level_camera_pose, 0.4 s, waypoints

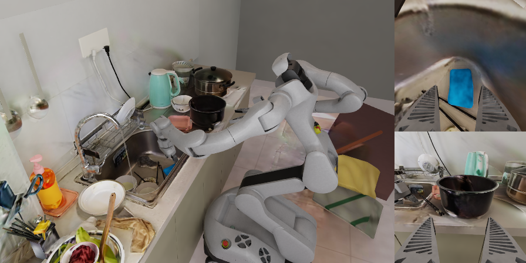R 222 925 1518, -87 38 33, 35 -1 94, 119. L -143 1120 1324, 13 95 27, 65 13 -75, 96. Camera 1000, 0 56 83, 100 0 0
R555731629413538533535499594119 L464780581513595527565513425096

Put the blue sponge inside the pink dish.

L464794582516596522562508422095
